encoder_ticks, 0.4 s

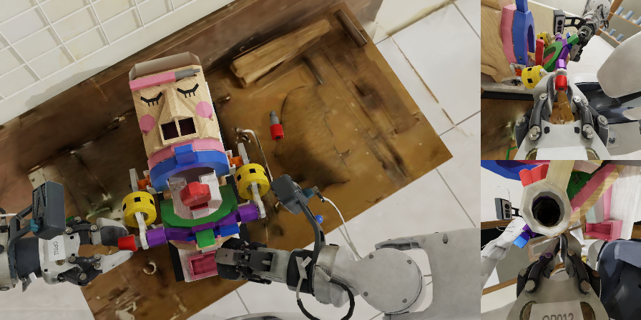R joints -45 -38 -21 -108 42 -13 -14, 281 4 203, 42 83 -37, -14 -34 -93, 0. L joints 39 -50 21 -60 60 -47 60, 326 127 226, -8 -98 -18, -95 3 30, 24. Camera 175 1 1114, 25 -6 -97, -25 -97 0
1534,1620,1810,822,2523,1896,1887,0,2495,1475,2286,1370,2730,1519,2733,24

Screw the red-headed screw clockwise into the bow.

1534,1620,1810,822,2523,1896,1887,0,2507,1526,2270,1282,2859,1873,2746,19
